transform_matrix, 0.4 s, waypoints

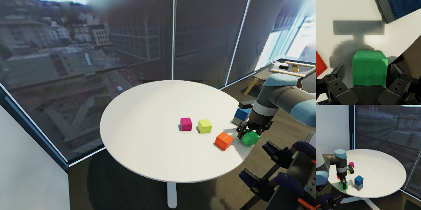R 352 -75 35, 0 0 -100, -44 -90 0, 84. Camera 275 490 505, 69 -45 -57, -57 -82 -4
matrix: 0.897 -0.442 0.000 0.352 -0.442 -0.897 0.002 -0.075 -0.001 -0.002 -1.000 0.035; gripper: 0.084

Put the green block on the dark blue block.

matrix: 0.897 -0.443 0.000 0.352 -0.443 -0.897 0.003 -0.075 -0.001 -0.002 -1.000 0.034; gripper: 0.044
